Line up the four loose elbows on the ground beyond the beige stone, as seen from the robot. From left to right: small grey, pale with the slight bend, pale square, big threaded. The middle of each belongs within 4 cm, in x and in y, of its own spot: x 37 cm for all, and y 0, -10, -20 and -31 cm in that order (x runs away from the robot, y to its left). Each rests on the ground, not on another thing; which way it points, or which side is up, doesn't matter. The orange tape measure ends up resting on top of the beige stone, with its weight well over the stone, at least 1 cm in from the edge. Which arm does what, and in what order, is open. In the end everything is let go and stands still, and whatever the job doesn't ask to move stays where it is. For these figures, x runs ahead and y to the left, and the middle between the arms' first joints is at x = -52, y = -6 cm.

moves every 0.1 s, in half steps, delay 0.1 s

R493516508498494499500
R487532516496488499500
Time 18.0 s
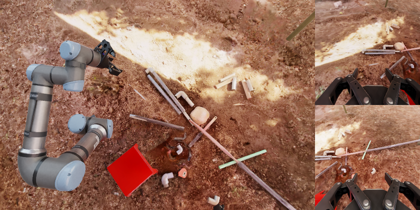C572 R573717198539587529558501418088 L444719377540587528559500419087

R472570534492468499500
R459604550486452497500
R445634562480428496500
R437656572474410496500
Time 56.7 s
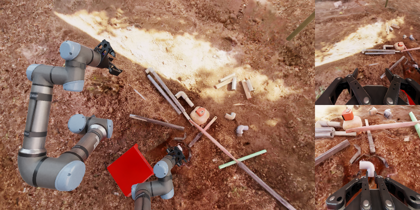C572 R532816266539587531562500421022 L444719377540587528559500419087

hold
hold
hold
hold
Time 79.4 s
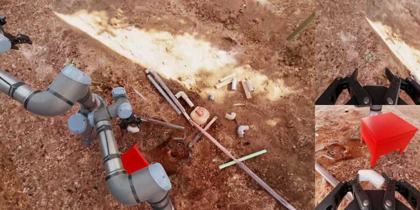C572 R461797302519582445405501468074 L305726415508593536595482526087

R712460595497450497490
R718472586497448497490
R722480581497446497490
R725490574495444496490
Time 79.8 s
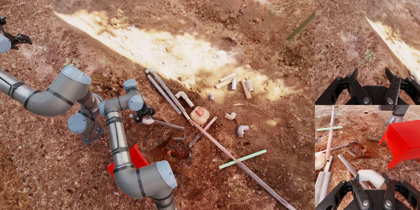C572 R486791313531581450414501449074 L305726415508593536595482526087

R726496570495442496490
R727500568495440496490
R727502568495440496490
R728502566495440496490
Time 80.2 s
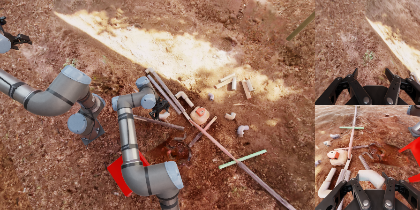C572 R513790322543580458428501430074 L305726415508593536595482526087

R728504564495440496490
R728504564495442496490
R728504564495442496490
R728504564497444497490
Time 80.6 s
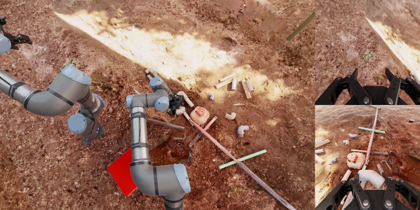C572 R541790331553579469448501414074 L305726415508593536595482526087

R728504564497446497490
R726506564497450497490
R726508564497452497490
R725520561498456495490
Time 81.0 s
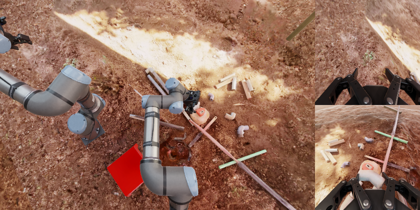C572 R568790339560578481469501405074 L305726415508593536595482526087

R723532560498460495490
R716564553497466497490
R705592547497472497490
R681626537499482497490
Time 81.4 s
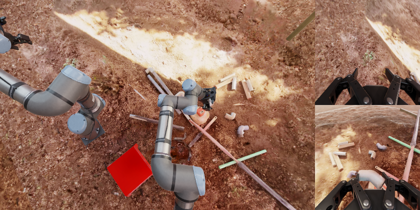C572 R594793346563577491486500401074 L305726415508593536595482526087

R659652528498488499490
R623656516
R591652508
R563628503
